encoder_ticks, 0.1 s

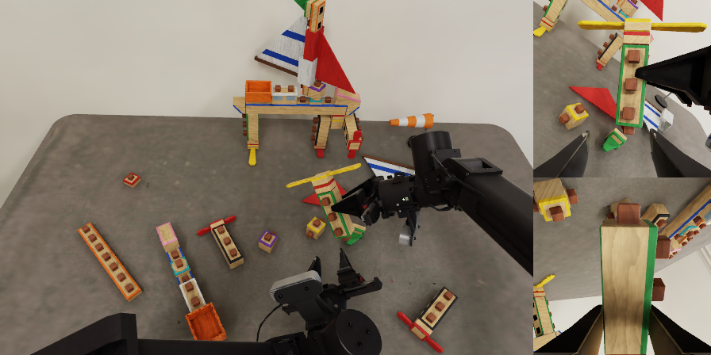R joints 7 102 83 -42 -49 152, 402 -128 176, 21 78 -59, -78 50 38, 32. L joints -72 113 66 27 -61 -57, 296 -102 158, 97 -15 -20, 1 -78 62, 45. Camera 6 11 716, 65 0 -76, 2 -100 1
2122,3209,2988,1574,1491,3773,32,1230,3337,2795,2358,1348,1394,45

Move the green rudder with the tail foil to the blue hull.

2136,3248,3051,1481,1478,3851,0,1230,3337,2795,2359,1350,1394,46
